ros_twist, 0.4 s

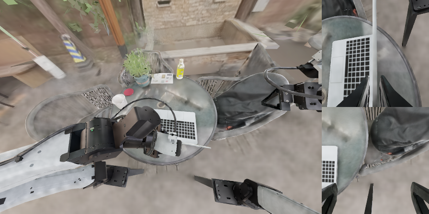R 271 -354 317, 46 0 -89, 0 -100 0, 98. L 150 9 202, 18 -62 -76, -96 5 -28, 16. Camera 59 3 575, 55 12 -82, 10 -99 -7

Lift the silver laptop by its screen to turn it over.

right_twist: {linear: {x: 0.000, y: 0.000, z: 0.000}, angular: {x: 0.00, y: 0.00, z: 0.00}}
right_gripper: {position: 0.098}
left_twist: {linear: {x: 0.000, y: 0.000, z: -0.003}, angular: {x: 0.01, y: 0.00, z: 0.01}}
left_gripper: {position: 0.017}
